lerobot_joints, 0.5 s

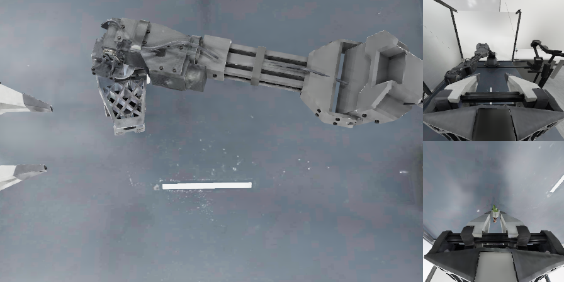R joints -15 61 -59 3 79 155, 136 138 40, -4 15 -99, -98 -20 1, 19. L joints -1 -54 68 1 -13 -1, -1 178 301, -1 -100 -1, -100 1 2, 62. Camera -156 -4 795, 29 -1 -96, -2 -100 0
{"right_j1.pos": -15.2, "right_j2.pos": 60.7, "right_j3.pos": -58.5, "right_j4.pos": 3.4, "right_j5.pos": 78.6, "right_j6.pos": 155.2, "right_grip.pos": 31, "left_j1.pos": -0.5, "left_j2.pos": -54.0, "left_j3.pos": 68.3, "left_j4.pos": 1.2, "left_j5.pos": -13.4, "left_j6.pos": -0.8, "left_grip.pos": 100}

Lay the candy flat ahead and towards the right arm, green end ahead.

{"right_j1.pos": -16.3, "right_j2.pos": 55.8, "right_j3.pos": -49.5, "right_j4.pos": 3.4, "right_j5.pos": 76.6, "right_j6.pos": 148.5, "right_grip.pos": 12, "left_j1.pos": -0.5, "left_j2.pos": -54.0, "left_j3.pos": 68.3, "left_j4.pos": 1.2, "left_j5.pos": -13.4, "left_j6.pos": -0.8, "left_grip.pos": 100}
